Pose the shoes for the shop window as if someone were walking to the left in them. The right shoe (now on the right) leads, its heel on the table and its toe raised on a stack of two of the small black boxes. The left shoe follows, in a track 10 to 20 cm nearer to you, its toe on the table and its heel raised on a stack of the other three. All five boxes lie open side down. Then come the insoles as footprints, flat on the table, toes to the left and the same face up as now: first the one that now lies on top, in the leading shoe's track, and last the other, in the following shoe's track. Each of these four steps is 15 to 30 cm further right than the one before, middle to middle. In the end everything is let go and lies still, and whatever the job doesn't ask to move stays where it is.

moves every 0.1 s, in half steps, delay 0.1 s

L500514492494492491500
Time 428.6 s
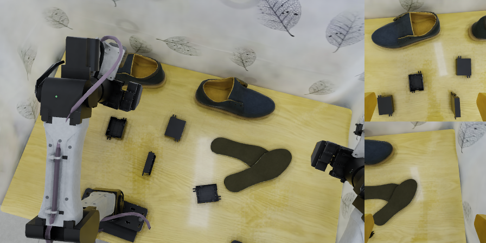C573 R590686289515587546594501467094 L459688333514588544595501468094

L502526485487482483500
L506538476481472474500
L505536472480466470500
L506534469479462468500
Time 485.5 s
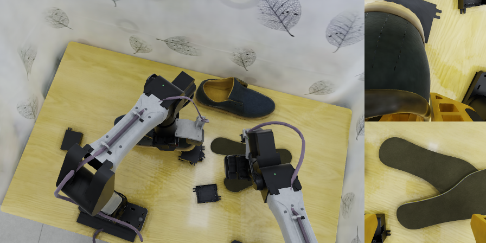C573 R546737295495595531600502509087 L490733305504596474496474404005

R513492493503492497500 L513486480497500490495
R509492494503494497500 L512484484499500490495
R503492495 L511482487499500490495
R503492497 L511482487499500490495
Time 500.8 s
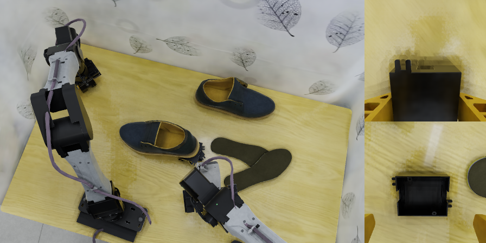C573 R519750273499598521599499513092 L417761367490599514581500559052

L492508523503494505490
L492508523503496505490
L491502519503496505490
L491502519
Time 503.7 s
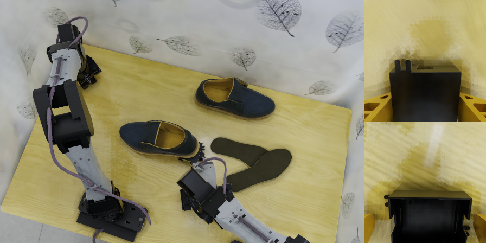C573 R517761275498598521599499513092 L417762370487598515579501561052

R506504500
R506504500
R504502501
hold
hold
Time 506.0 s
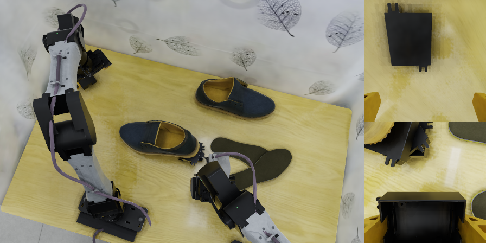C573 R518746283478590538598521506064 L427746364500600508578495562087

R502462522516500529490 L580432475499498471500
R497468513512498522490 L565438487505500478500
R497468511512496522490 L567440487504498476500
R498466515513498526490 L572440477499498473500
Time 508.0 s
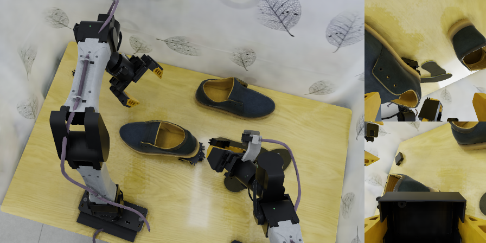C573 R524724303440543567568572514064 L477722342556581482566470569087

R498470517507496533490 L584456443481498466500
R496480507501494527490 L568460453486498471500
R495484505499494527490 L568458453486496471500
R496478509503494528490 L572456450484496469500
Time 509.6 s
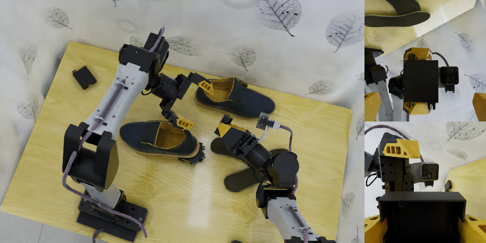C573 R526711315428498569527592530064 L514710324582547469551462577087

R501490504501496510490 L519478470489500489500
R501490504500498508490 L517480471491500488500
R499490504500498508490 L517480471491500488500
R499490504500498506490 L513480472491500490500
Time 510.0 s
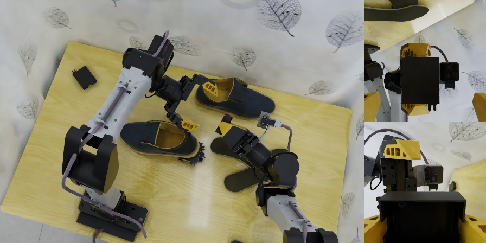C573 R527710316428494569522592531064 L517709323584544468549462578087

R499494504 L507482473492502492500
R499494502 L504484476492502494500
R501492502 L503486479494502493500
R501490502 L501486479496502493500
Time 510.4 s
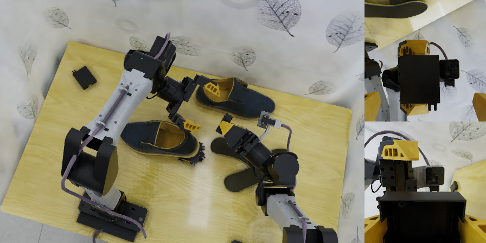C573 R527710316428494569520593530064 L518708322584543468549463579087

R501490502 L501486479496502493500
R499490502 L502486483497502495500
R499490502 L501490489
R501492502 L500496494
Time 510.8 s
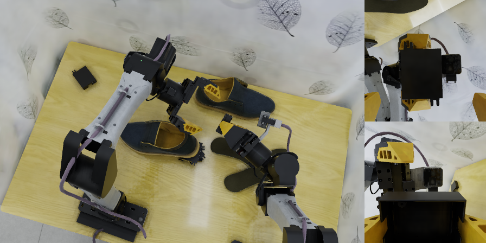C573 R527710316427494568520594529064 L518707320585540467548463579087

R501494502
R500496500
hold
hold
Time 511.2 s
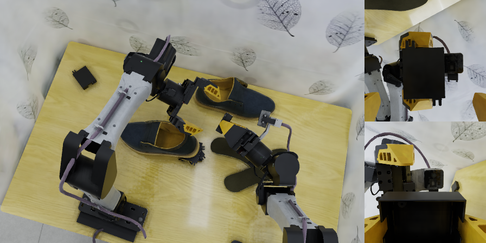C573 R527709316427493568520593530064 L518706320586540467548463579087

hold
L517510493
L529516486
L535518483
L520512489493496504500
L515512494493496504500
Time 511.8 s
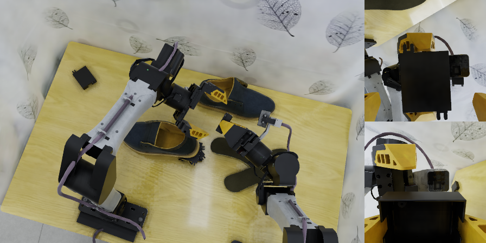C573 R527709316427493568520593530064 L523708317586539466549460578087

L515512496495496505500
L517514495
L515514496
L512512499
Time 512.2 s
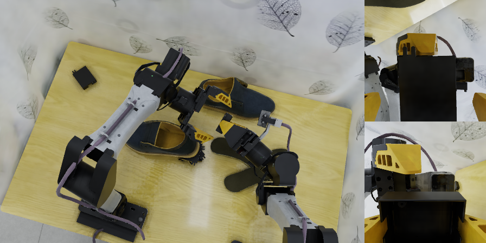C573 R527709316427493568520593530064 L525710315586538465549462579087

L512512499
L514512498
L511512501
L505510503
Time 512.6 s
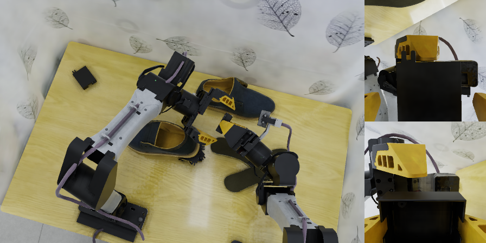C573 R527709316427493568520593530064 L528711314585538465549463579087

L502508506
L502506508
L502504508
L502504508
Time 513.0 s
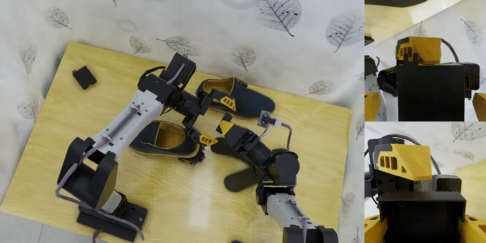C573 R527709316427493568520593530064 L528711314585539465549465580087

L500504506
L501502504
hold
hold
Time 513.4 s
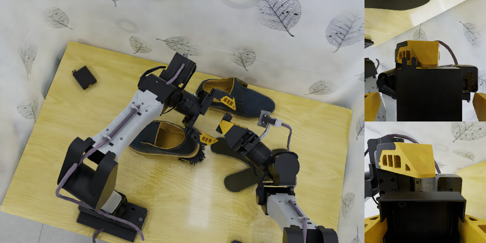C573 R527709316427493568520593530064 L528712314585540466549464580087

L500500500500500500460
L500500500499500498460
L500498500499500498460
L499500498500500500460
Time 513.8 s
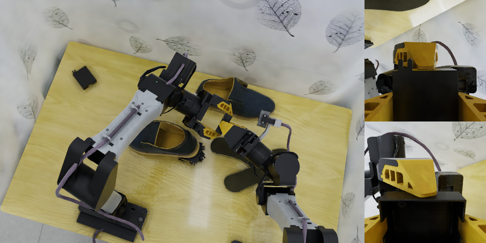C573 R526709316427493567519593531064 L528712315585540467548464580052

L499500498500500500460
L499500498500500500460
R501500502500502500531
R501500502500502500531
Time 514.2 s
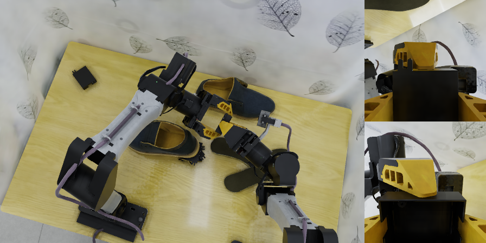C573 R526709316427493567519593531064 L528712315585540467548464580052

R501500502500502500524
hold
hold
hold
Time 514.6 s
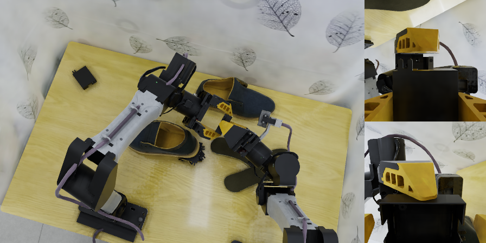C573 R527709316427493568520593531093 L528712314585540467548464580052

R516508481495498497500 L472498512507502502490
R533512462488498495500 L444498523514502505490
R536516455488498495500 L443492534523502500490
R521524453483494490500 L442492555541506498490
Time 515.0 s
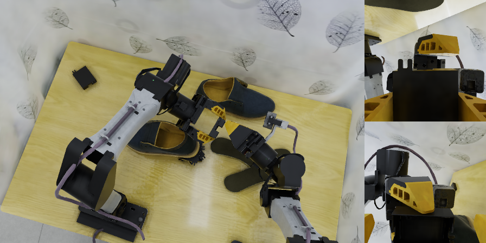C573 R531708315430496571521594527093 L523713313583543465550470581052

R510536458474494486500 L435502552544510503490
R508530461477494485500 L431510553547510504490
R508516467483494482500 L428520556550512508490
R507512473483496482500 L424524555550514510490
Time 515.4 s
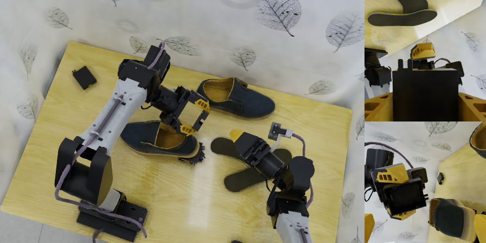C573 R534714308430513570525596507093 L512712318581550470552460575052

R507502480489496482500 L431522553546514511490
R509500485489498480500 L427524552545514513490
R511508487482500480500 L423526551543516515490
R510506491487502481500 L428524548539514515490
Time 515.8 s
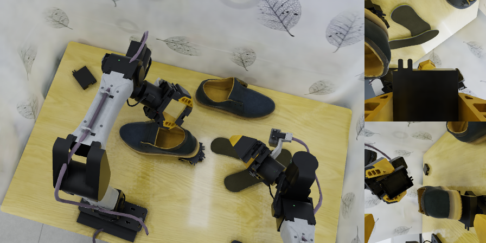C573 R535718303431530566532594491093 L500715323577559477558450564052

R511506495486504479500 L426526548540516516490
R510512491482506478500 L422526548540516518490
R511512493483506482500 L427524544536516517490
R506512492482506480495 L422526543536516519490
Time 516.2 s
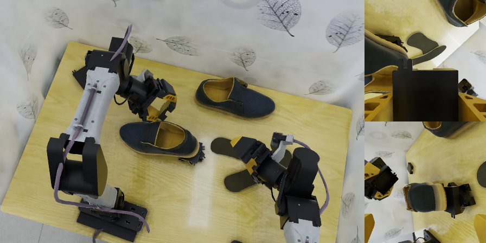C573 R537720301437545563540589476093 L489719329572568485564444552052

R504514491476506479495 L419526544537518521490
R502512493479504483500 L426524542532516519490
R507514494480506480500 L422524543532518520490
R506522490474508480500 L417526545535520522490
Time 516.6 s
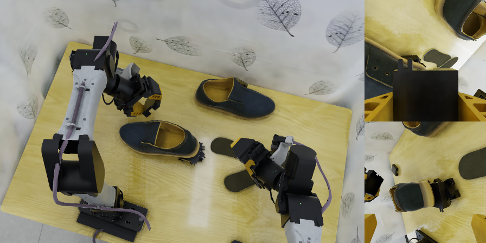C573 R538722299444559559547581464089 L479722333565576492572443539052

R504524491475508484500 L422524543530518521490
R505524495475512482500 L421526544531518523490
R506528490468514481500 L417528545533520524490
R506526490471514485500 L421524539528518521490
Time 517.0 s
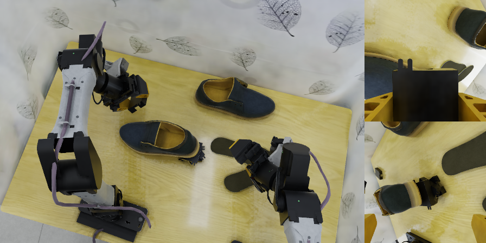C573 R539724296453571552553570452089 L468725337557582500579445526052

R508526492471518483500 L418528536527518524490
R508526490470518481500 L415532537527520526490
R506524492473516484500 L422530533523518523490
R508526492473520482495 L420536527519520524490
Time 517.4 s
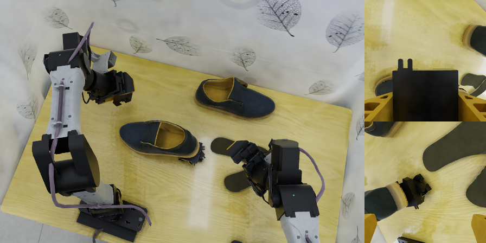C573 R539727294463582544555557440089 L457728343549587510586450512052

R509528487470522479495 L414540529521520525490
R507526488475520482500 L422538525519518524490
R510526489474522480500 L420542519517518525490
R511528487472522479500 L419546521515520527490
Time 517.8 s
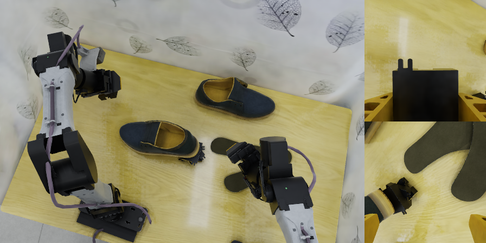C573 R540730291475590535555543429084 L446731349540590520592460499052

R508526490476520479500 L424544518512518524490
R510528489475522478500 L422548517511518526490
R511528487475524476500 L416550520513520527490
R510528489477522477500 L424546518511518526490
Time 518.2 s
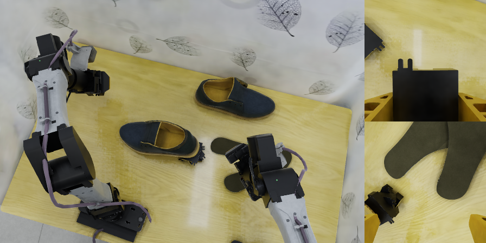C573 R541734289487596525553528420084 L435734353530591529595472488052

R511528489479522476500 L424550516509518527490
R511528487479522476500 L428548517509518525490
R509528487482520478500 L429548514506516523490
R508522490485518481500 L446544506501512518490
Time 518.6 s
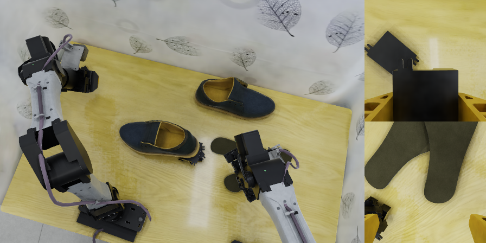C573 R542737287500599516548514413084 L425738358521591537597486479052

R509522494488514485500 L458544507500510515490
R507524496490512486500 L467544509499508511490
R505528495491510488500 L471546508496506509490
R504526493491508490500 L474544505496504507490
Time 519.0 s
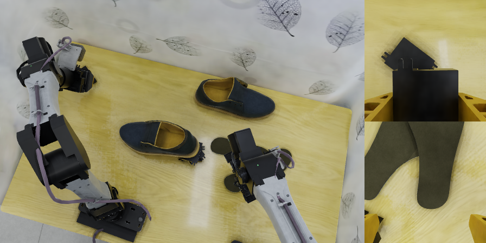C573 R543740287507599511543507410084 L420742361516590540596494474052

R505526488489506490500 L474540505495504505490
R505528488489506490500 L476538502495502505490
R503530487489504490500 L476536504495502505490
R503530487489504490500 L474534505496502507490
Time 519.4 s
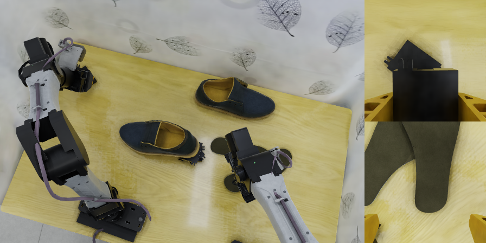C573 R544741287510599509541504409084 L419745363515590541596497472052

R505528486490504492500 L477534500495502505490
R505526486490504494500 L479530497495502503490
R504524484490502494500 L482526494494500502490
R504524484490502494500 L482526494494500502490
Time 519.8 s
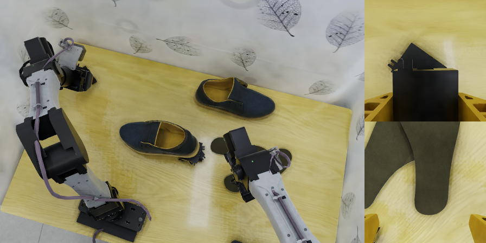C573 R544742287512599508540503408084 L418746364514590541596499471052

R504524484490502494500 L482526494494500502490
R504524484490502494500 L482526494494500502490
R503518487493502496500 L486520495
R500510492 L491508498
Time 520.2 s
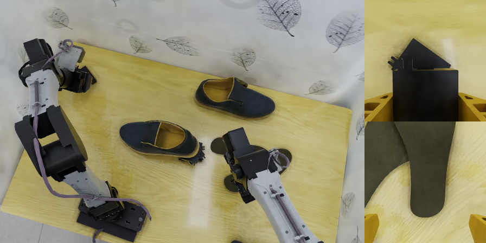C573 R544744286513599505539500408084 L416748364514591540596498471052

R499504496 L496502501
hold
hold
hold
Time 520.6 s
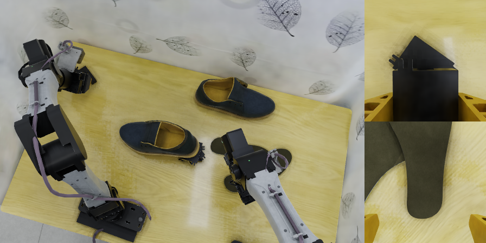C573 R544745285514599504539499408084 L416749364513591539596498471052

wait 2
L503508518
L504518532500498500490
L506520540
L505504536
L509496535
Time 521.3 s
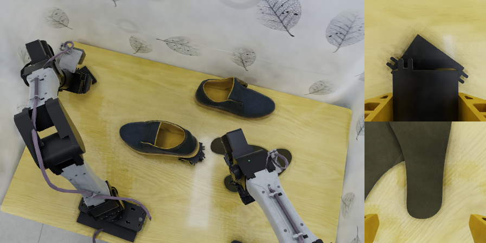C573 R544745285514599504539498408084 L415755365513592537596497471052

L511496532
L510500530
L511502526502498499490
L509500527
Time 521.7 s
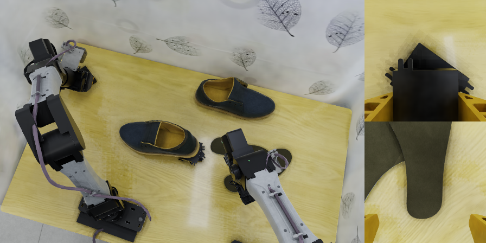C573 R544745285514599504539498408084 L415757368513592537596498472052

L510498529
L511502526
L512502522
L512502515
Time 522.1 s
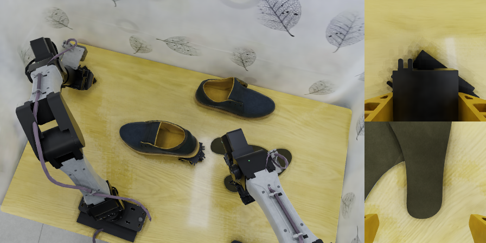C573 R544745285514599504539498408084 L415758370512591539596499472052

L514502513
L514502513
L513502511
L513502511
L512502507
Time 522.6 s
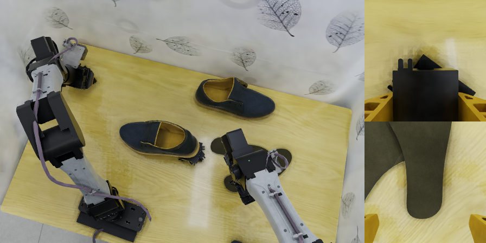C573 R544745285514599504539498408084 L415758371512591539596499472052

L507502504
L504502501
hold
hold
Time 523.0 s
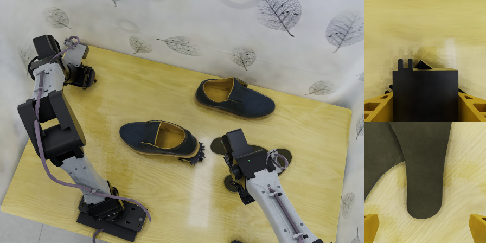C573 R544745285514599504539498408084 L416758372512591539596499473052

hold
hold
L502500499500500500536
L501502498500500500536
L501500498500500500529
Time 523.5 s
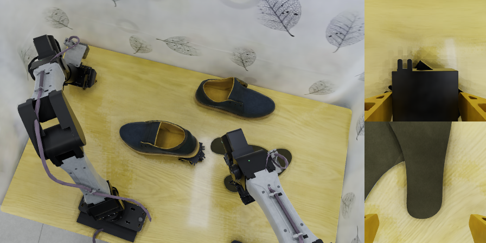C573 R544745285514599504539498408084 L417758372513591539596499472072

L497496497
L495494497
L495494497
L495494497
L494468502507498504500
L494442508514498507500
L511416503513506509500
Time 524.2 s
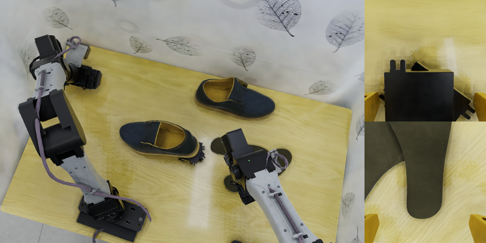C573 R544745285514599504539498408084 L417758372513591539596499472087

L526396497509512510500
L552408493506524513494
L566418501507534517494
L561432505507534517500
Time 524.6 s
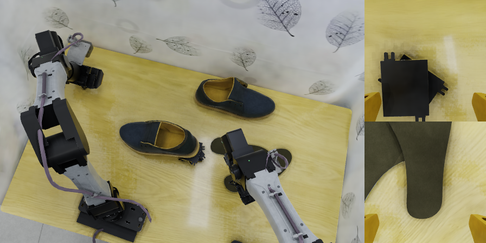C573 R544745285514599504539498408084 L423749368513592536594500467084

L560440501507536517495
L562442500507538517495
L556444500508534516500
L562444500510538516495
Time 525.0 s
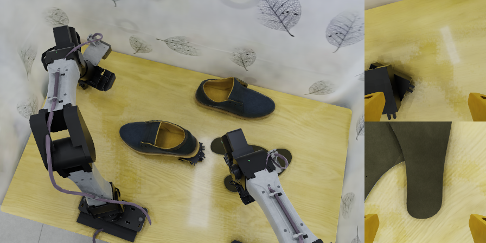C573 R544745285514599504539498408084 L434745365514594530587502451078

L565446497508538514495
L559452497507536513500
L564452500509538512495
L567450497507540513495
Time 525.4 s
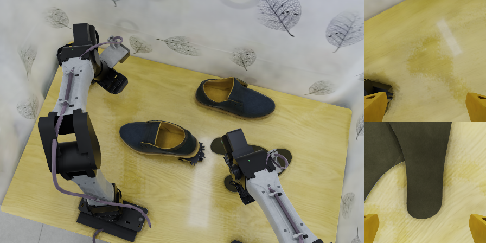C573 R544745285514599504539498408084 L445742362515596525577505436072

L562450498509536510500
L564450500511536510495
L567450497509538510495
L564452498508536508500
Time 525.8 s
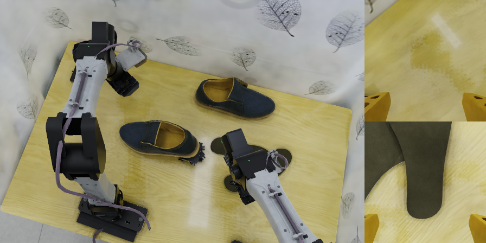C573 R544745285514599504539498408084 L456739359515597519564505423066

L568454499510538506495
L569456496510540506495
L563460496509536504500
L569460496507538502495
